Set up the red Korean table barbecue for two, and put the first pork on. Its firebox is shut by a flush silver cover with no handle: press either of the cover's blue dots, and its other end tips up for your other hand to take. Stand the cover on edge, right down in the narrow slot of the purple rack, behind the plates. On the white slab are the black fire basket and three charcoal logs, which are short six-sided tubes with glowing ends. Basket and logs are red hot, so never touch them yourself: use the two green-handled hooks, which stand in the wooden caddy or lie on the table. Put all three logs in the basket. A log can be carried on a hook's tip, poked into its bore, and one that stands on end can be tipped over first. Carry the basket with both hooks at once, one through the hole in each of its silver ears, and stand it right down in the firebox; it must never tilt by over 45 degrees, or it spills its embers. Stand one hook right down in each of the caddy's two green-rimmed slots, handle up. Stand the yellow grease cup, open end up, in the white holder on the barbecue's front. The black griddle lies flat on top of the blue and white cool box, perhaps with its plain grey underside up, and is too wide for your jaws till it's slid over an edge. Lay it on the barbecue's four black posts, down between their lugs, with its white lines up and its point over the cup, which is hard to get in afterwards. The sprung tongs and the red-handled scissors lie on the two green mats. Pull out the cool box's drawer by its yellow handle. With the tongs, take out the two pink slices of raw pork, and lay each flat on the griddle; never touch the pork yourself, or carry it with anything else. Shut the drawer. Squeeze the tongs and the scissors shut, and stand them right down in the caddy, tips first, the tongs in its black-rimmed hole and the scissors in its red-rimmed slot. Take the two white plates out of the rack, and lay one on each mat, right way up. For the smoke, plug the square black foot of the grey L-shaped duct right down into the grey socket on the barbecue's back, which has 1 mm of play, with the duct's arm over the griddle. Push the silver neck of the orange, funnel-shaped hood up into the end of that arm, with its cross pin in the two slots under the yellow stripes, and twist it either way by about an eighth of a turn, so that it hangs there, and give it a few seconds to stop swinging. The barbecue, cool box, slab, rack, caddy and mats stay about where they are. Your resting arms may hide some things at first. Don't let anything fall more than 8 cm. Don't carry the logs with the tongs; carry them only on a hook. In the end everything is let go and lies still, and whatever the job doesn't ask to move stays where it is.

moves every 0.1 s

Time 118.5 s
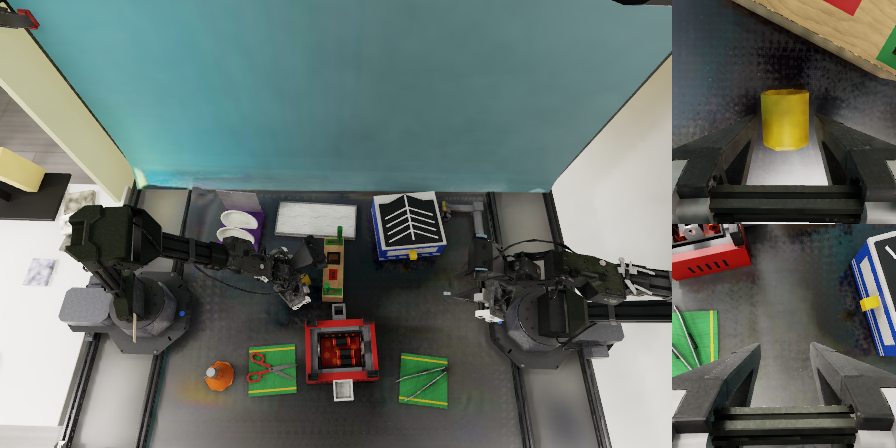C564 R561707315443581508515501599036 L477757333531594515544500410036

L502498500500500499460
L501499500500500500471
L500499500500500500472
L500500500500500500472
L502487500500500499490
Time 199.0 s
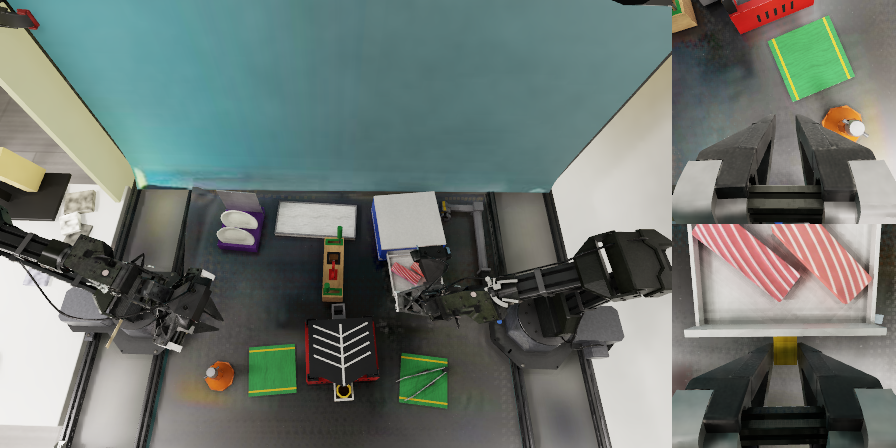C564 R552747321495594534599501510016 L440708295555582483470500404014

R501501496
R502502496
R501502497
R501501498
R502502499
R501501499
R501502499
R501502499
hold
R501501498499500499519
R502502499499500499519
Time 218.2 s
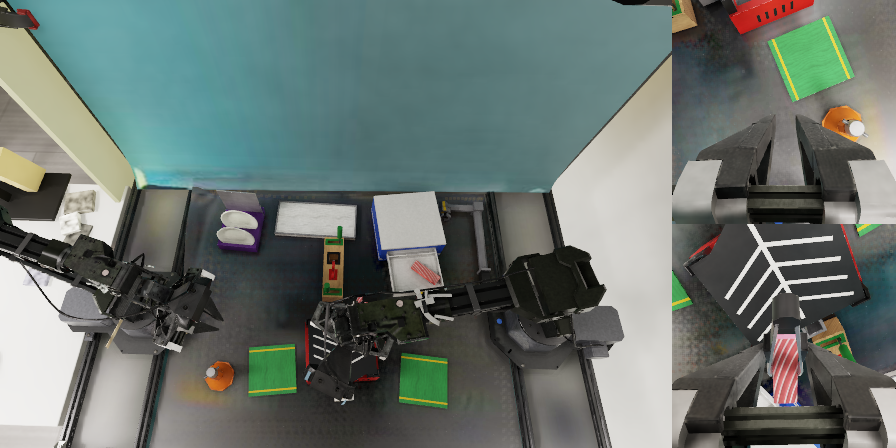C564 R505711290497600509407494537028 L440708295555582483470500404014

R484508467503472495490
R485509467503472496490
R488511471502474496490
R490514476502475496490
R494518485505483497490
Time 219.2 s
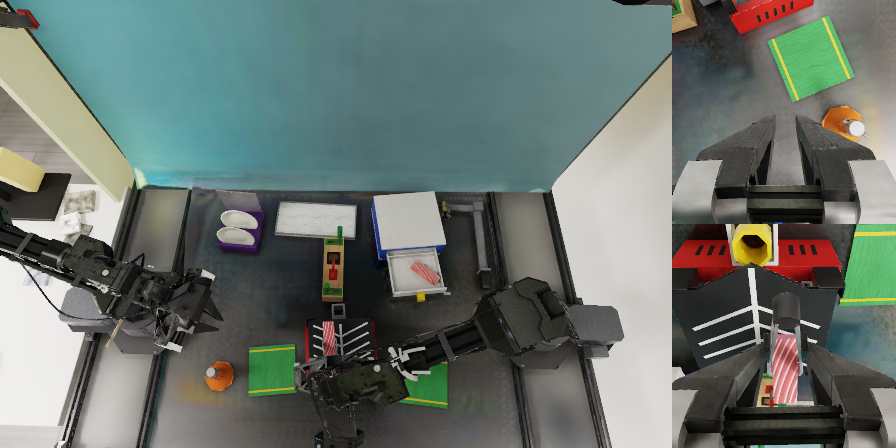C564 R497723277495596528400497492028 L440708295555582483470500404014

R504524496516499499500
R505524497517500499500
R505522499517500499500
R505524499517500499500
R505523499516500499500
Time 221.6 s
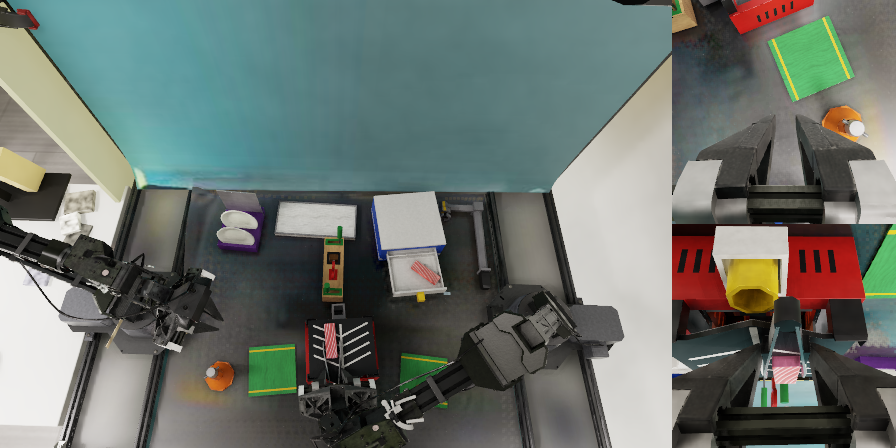C564 R498734275494580559400499491033 L440708295555582483470500404014

R499500503
R501490503
R502476502
R503471506497506502500
R502468508496511506500
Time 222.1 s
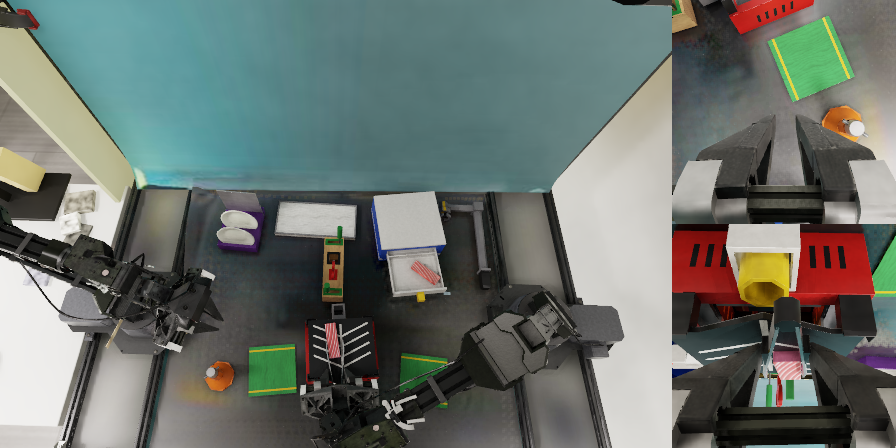C564 R500732275497580559400501494033 L440708295555582483470500404014

R508468518494520510500
R512470527493527514500
R519475537492531514500
R523480541492531514500
R525484543492532513500
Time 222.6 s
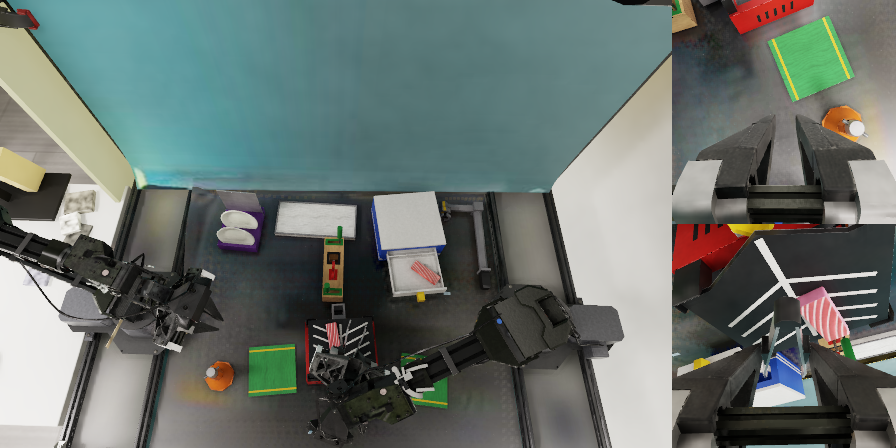C564 R508725286506586551408485536033 L440708295555582483470500404014

R526486543492532513500
R527488544492532513500
R528489544492532514500
R529491544493532514500
R529493544493532513500
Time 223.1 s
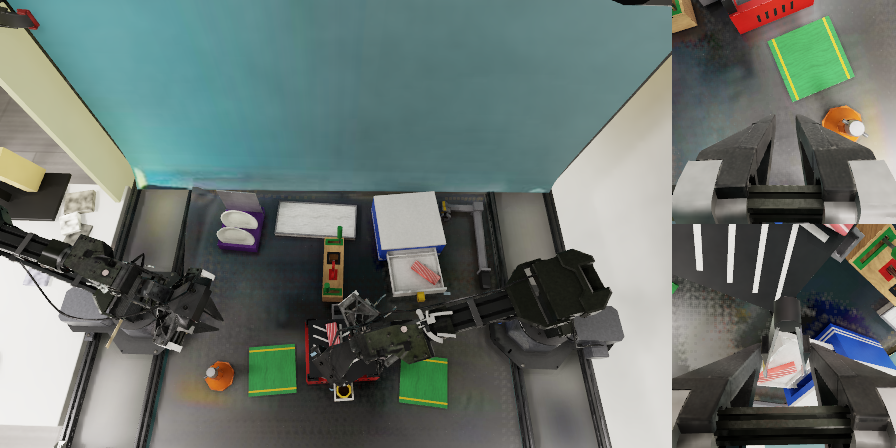C564 R520723304512592538440476577033 L440708295555582483470500404014

R529494544493532513500
R529495544493532514500
R529496543493532514500
R528497542493532514500
R528499543493532513500
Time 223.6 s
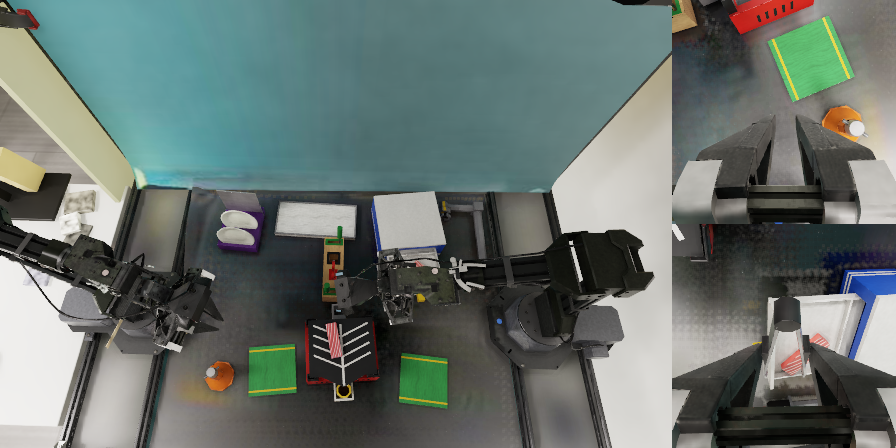C564 R533723321508597523489478597033 L440708295555582483470500404014

R528500543493532513500
R527502541493532513500
R526503540493533513500
R524505537493532513500
R523507535494532513500
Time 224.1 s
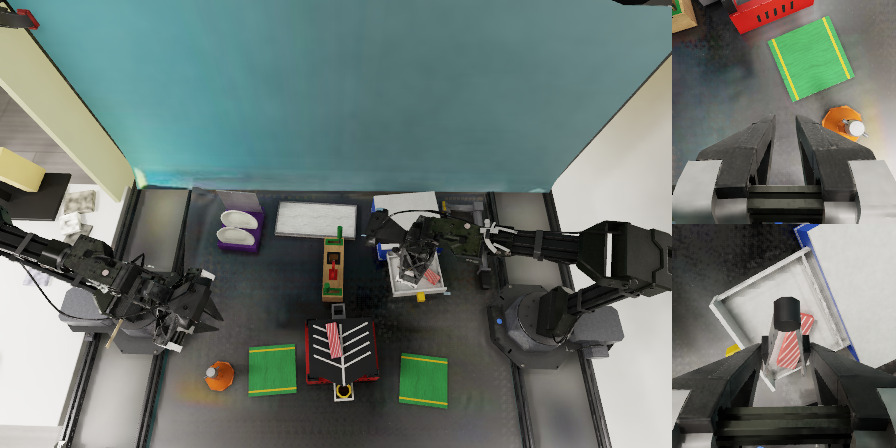C564 R544725338498599511540491591033 L440708295555582483470500404014

R517510527495527511500
R512511519496522509500
R505517510497513506500
R502522505499506503500
R501517503
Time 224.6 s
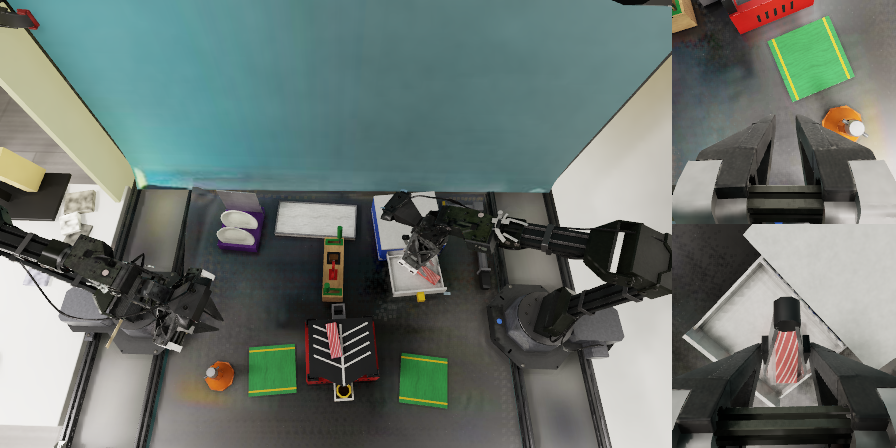C564 R548730344490599508561500579033 L440708295555582483470500404014

R501511502
R501506503
R501504503
R502504502
R502503503
R501503502
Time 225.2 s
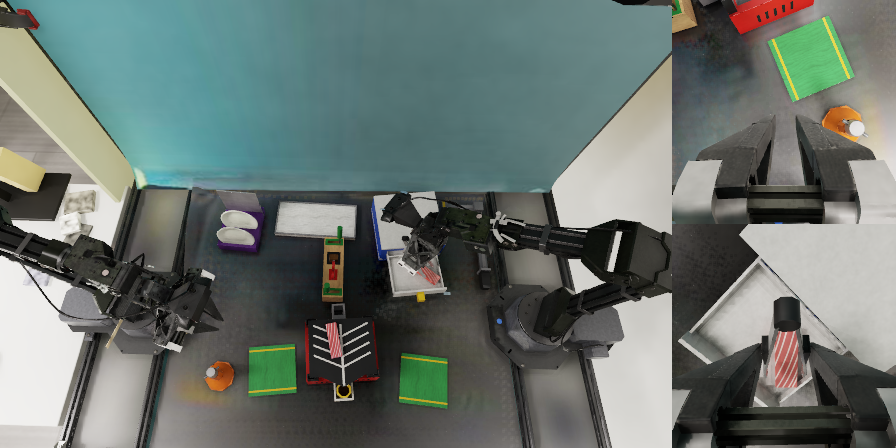C564 R548732344490599508561500579033 L440708295555582483470500404014

R501502501
hold
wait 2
R498505503500500499500
R497509504499500497500
R497512504
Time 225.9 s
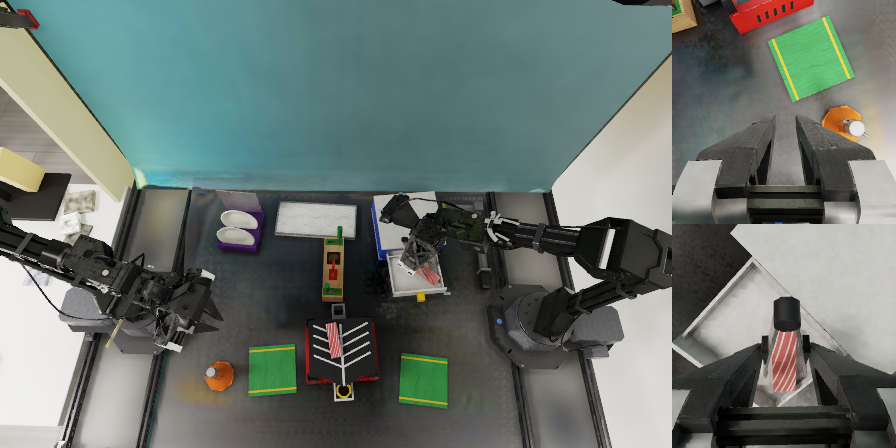C564 R548735344492600506562500578033 L440708295555582483470500404014

R496511503
R496505502
R498502501
R499500500
hold
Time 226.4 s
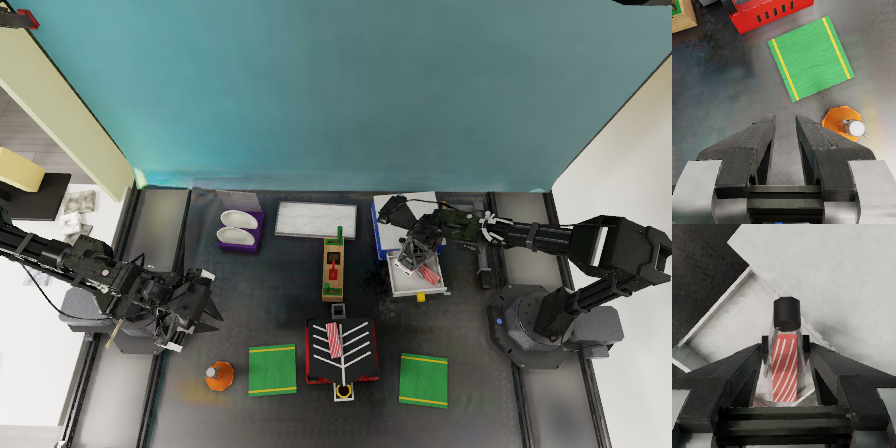C564 R548738345493600506562500578033 L440708295555582483470500404014

hold
hold
R500500500500500500468
R500500500500500500468
R500500500500500500473
R499500500500500500473
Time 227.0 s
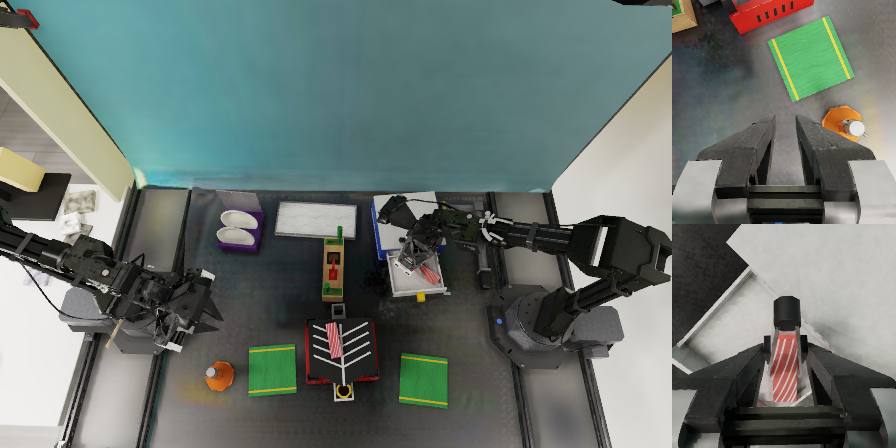C564 R548738345493600506562499578028 L440708295555582483470500404014

R499499499500500501473
R499491500
R499483500
R499477500
R498472502
R497479502
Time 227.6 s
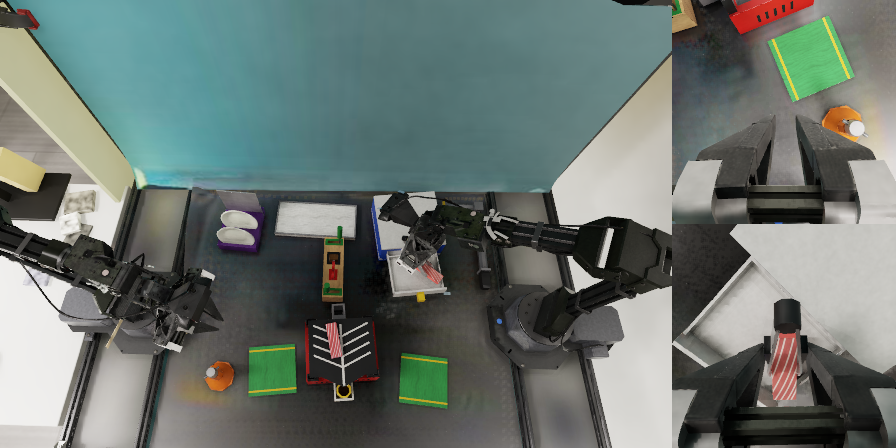C564 R548733344494600505563500578028 L440708295555582483470500404014

R496486502
R496491502
R496491503
R496491502
R496491502
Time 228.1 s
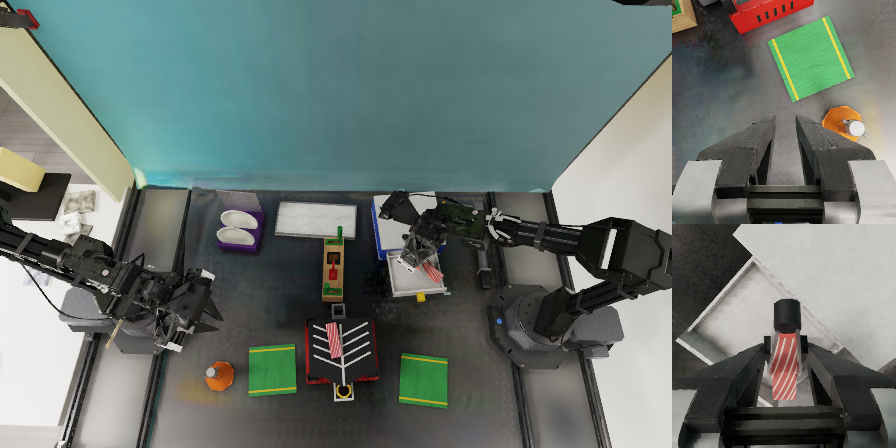C564 R548731344494600506563500578028 L440708295555582483470500404014

R496493502
R498497501
R499498501
hold
hold
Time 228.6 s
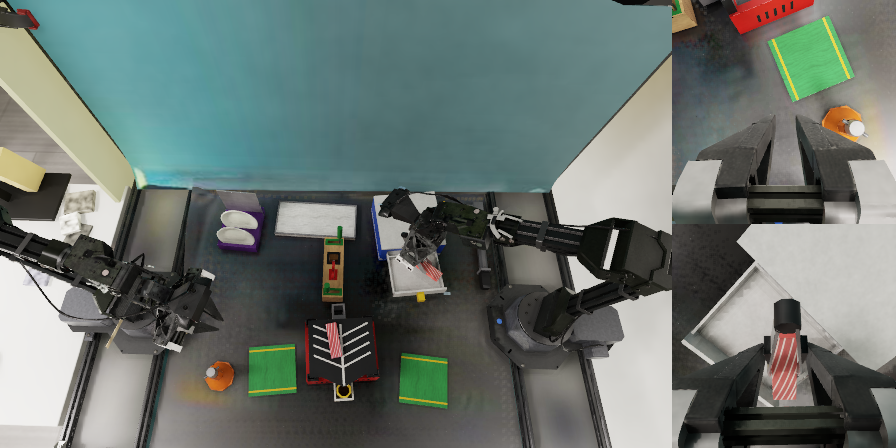C564 R547730345492599506563500578028 L440708295555582483470500404014

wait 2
R498491497501495499490
R498483494501491498490
R492475486501483498490
R488474477501477497490
R483476470502474497490
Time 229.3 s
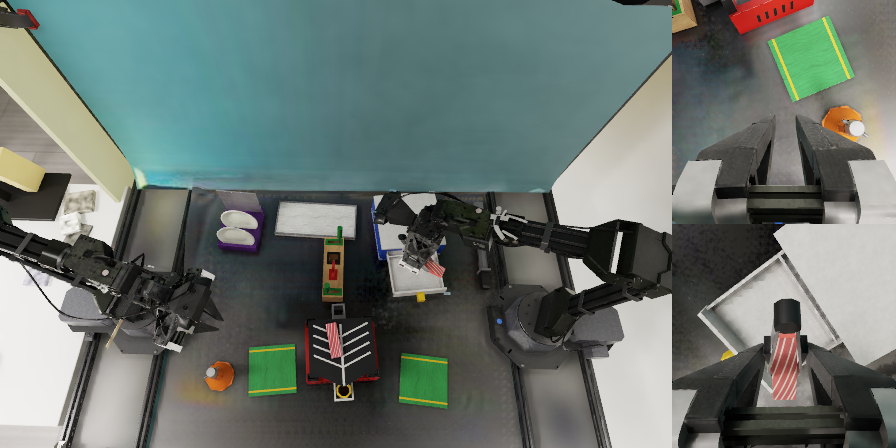C564 R545722341494600506544497590028 L440708295555582483470500404014

R482480466502473496490
R481484464502472496490
R481487463502472496490
R481492463502473495490
R479494463502473495490
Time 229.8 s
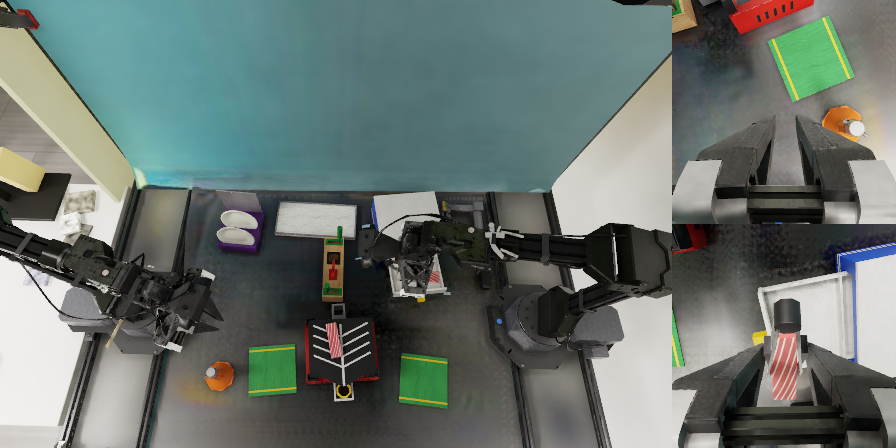C564 R538714327495600507507493600028 L440708295555582483470500404014

R479496462501473495490
R479498461501473494490
R479499461502473494490
R479500461502473495490
R480501461502472495490
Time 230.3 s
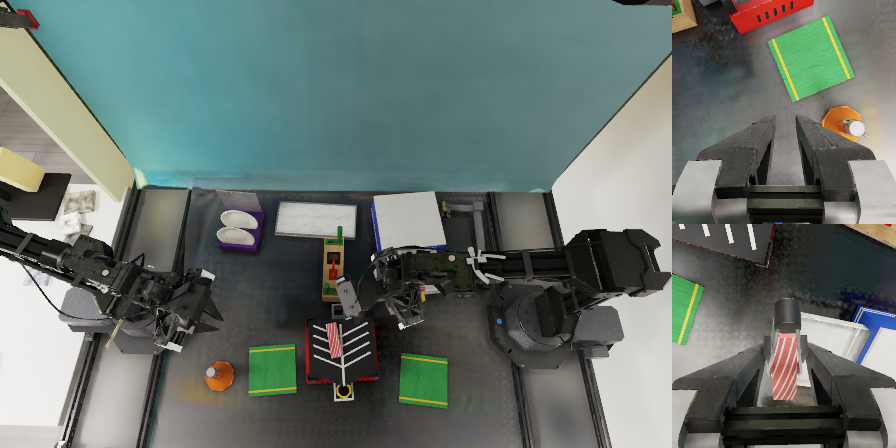C564 R528711312498600508465492593028 L440708295555582483470500404014

R480501460502473495490
R480502461502473495490
R480503461502473495490
R480504462502473495490
R481505462502473495490
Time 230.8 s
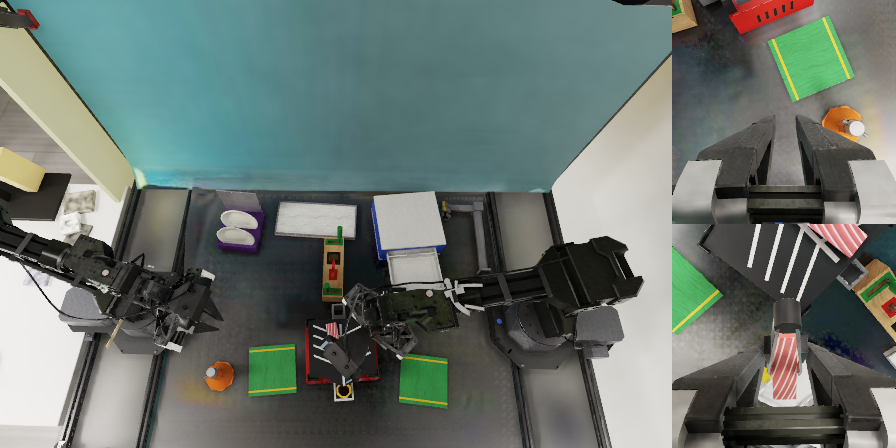C564 R518711295500599510426493567028 L440708295555582483470500404014

R481505462502473495490
R482506463502473495490
R483508465502473496490
R484510467502473496490
R488511474503477496490
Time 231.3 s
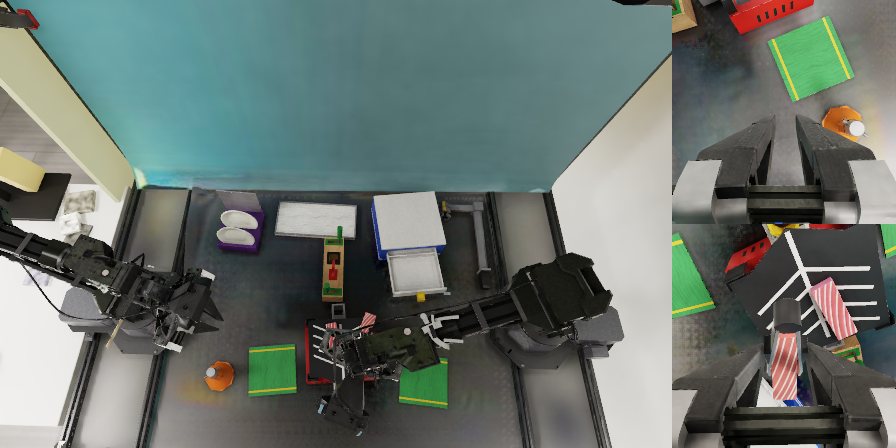C564 R510713281501599513405497531028 L440708295555582483470500404014

R492512479503481496490
R496518486506488497490
R498523490509494497490
R500526492512497497507
R500525493513499497500
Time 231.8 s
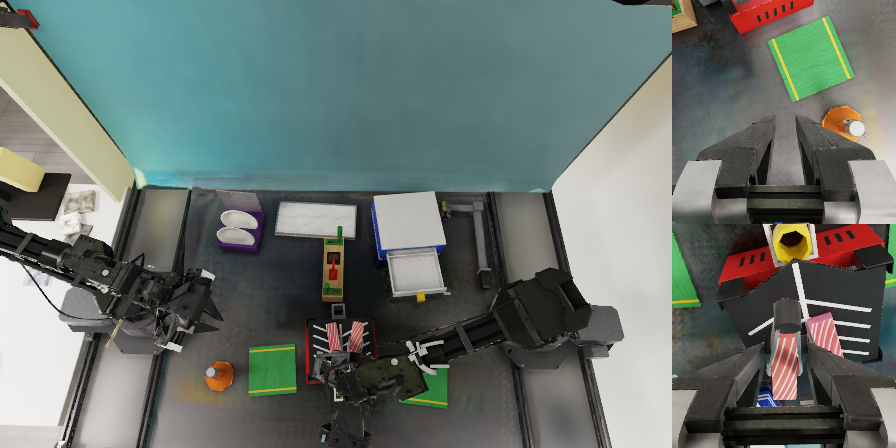C564 R508721277503597525401499516028 L440708295555582483470500404014

R501521495514499497500
R502519496515500497500
R501517496515500497500
R502517496516500497500
R502516496516500497500
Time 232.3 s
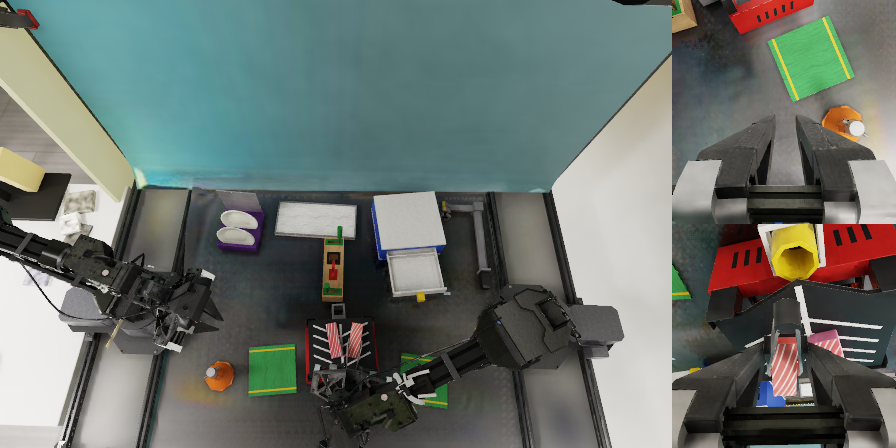C564 R508729277507589545401499516028 L440708295555582483470500404014

R502516495516500498500
R502515495515500498500
R501513495514500498500
R502511497509500498500
R502507498505500499500
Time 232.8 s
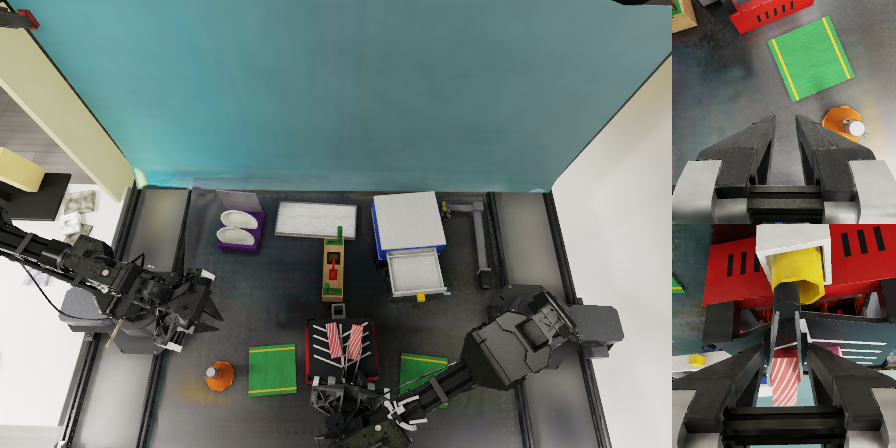C564 R507733276508579560401499515028 L440708295555582483470500404014

R502504498
R503505499
R502505499
R503505499
R502504498
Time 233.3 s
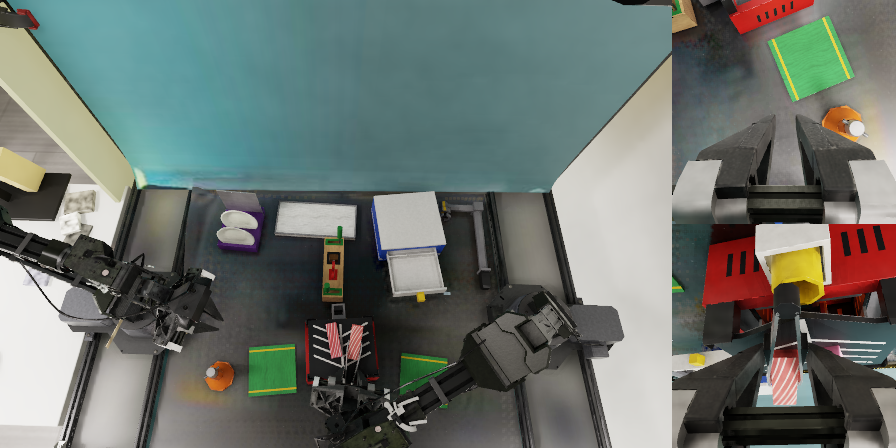C564 R507733276508578561401498515028 L440708295555582483470500404014

R502505499
R502505499
R502505499
R502504499
R502504499
R502505499
R501503499500500499509
R499504500500499500500
R500505500500500500514
R500506500
R502504500500500500495
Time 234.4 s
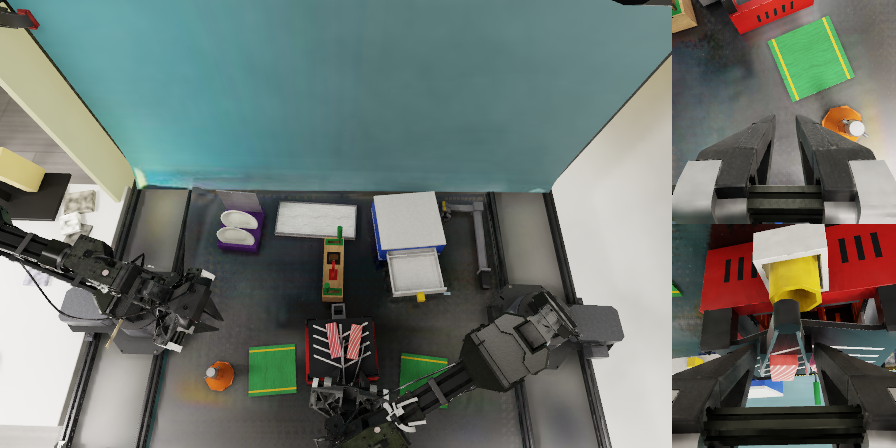C564 R507734275508579561401498515039 L440708295555582483470500404014

R502502501500500500489
R502502501500500499493
R503503502
R502502501
R502502501
R502502501
R502502501
R502502501
R502502501
R502501502
R502502501
R502502501
R502502501
R502502501
R502492501
R502482501
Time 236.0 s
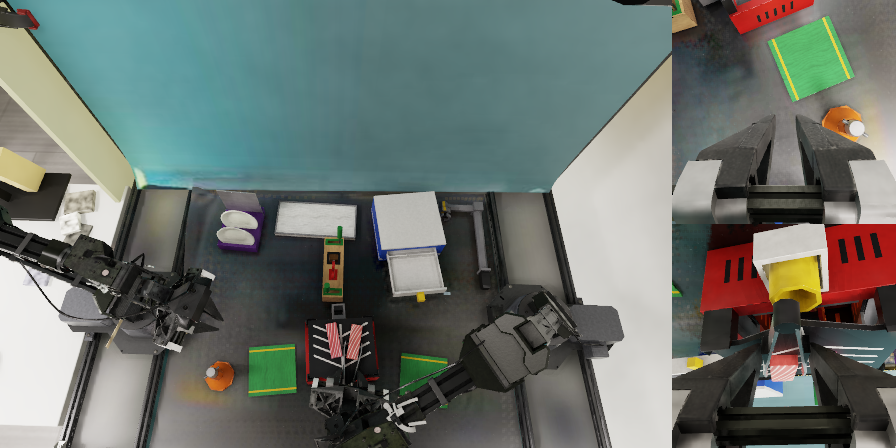C564 R507734275508579561401499515033 L440708295555582483470500404014

R501474503501501501500
R498466505500501503500
R493463516501503510500
R488463527501505515500
R483462542502509523493
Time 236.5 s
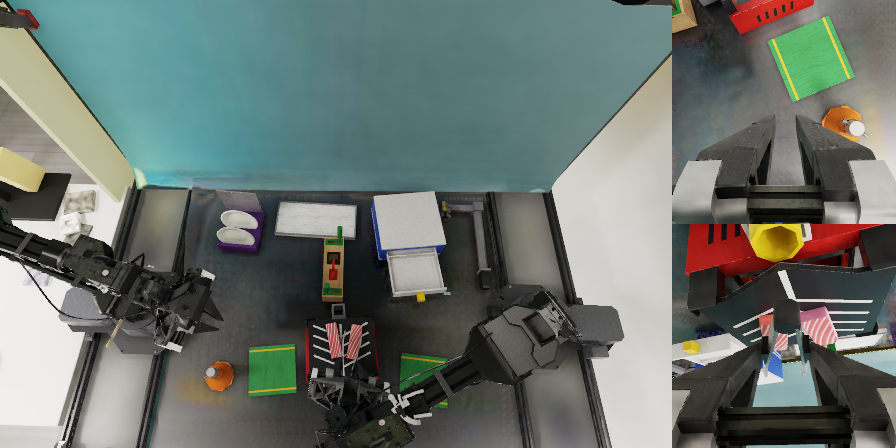C564 R505725280503578563402489519032 L440708295555582483470500404014

R481461553503512528493
R480461557503513532493
R481461558502512533495
R482462556501511534493
R483462553500511534494
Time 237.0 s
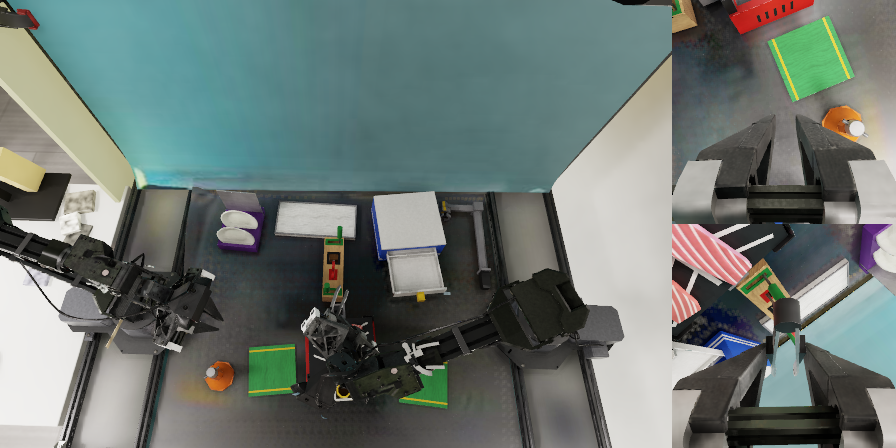C564 R496712304480572566423446535024 L440708295555582483470500404014

R484463552499510534493
R486464551498509535494
R487466550496507535493
R488466548495506535494
R490466545493504535492
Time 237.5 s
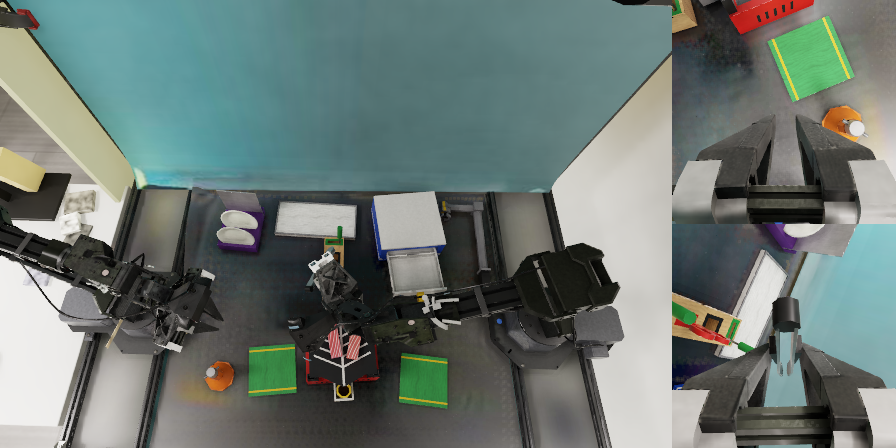C564 R490700325455559567465419548018 L440708295555582483470500404014

R491468543492502534493
R493472539489500533492
R495475537488498532492
R498482532484495530490
R500488527482493527490
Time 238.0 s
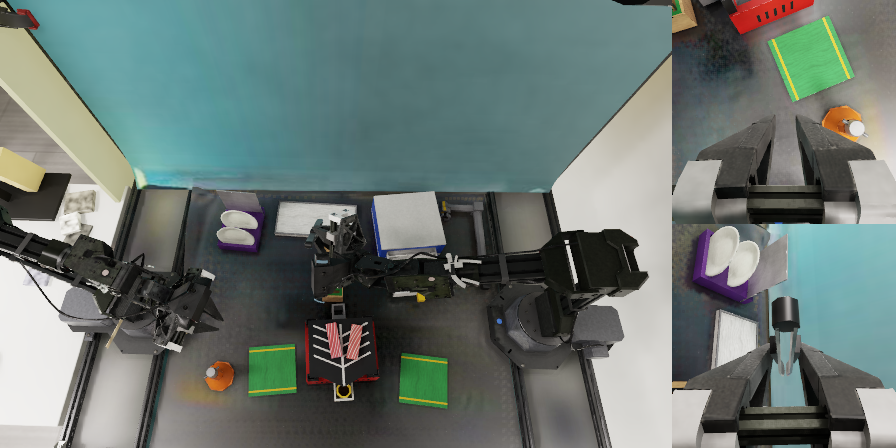C564 R487693340432545558503423563017 L440708295555582483470500404014

R505500521478491521490
R509510514474490517490
R513521509471490512490
R516528506469490507490
R518536503468491504490
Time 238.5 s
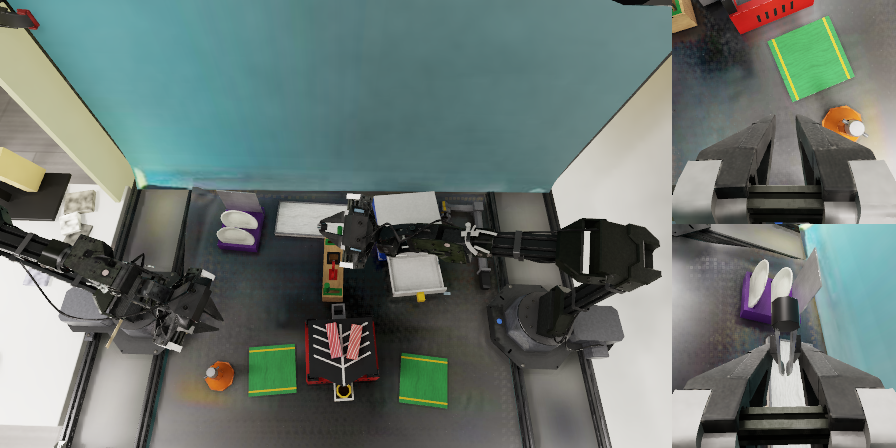C564 R491701347414544527509462592017 L440708295555582483470500404014

R520539502467493501490
R519542501471495498490
R517548500475496495490
R511547500484497495490
R506543499491499497490
